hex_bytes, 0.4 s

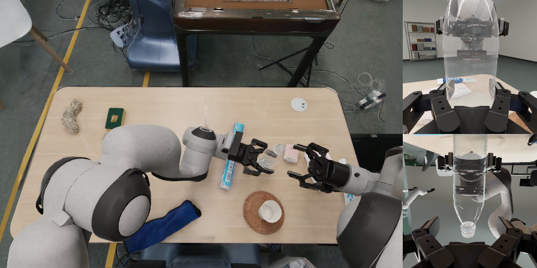R 294 668 205, -93 1 36, -35 3 -93, 85. L 254 759 220, 94 0 -33, -33 0 -94, 54. Camera 891, 0 91 40, 100 0 0

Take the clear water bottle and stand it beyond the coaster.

8007FA8028008057FC0058008008008008008005E6
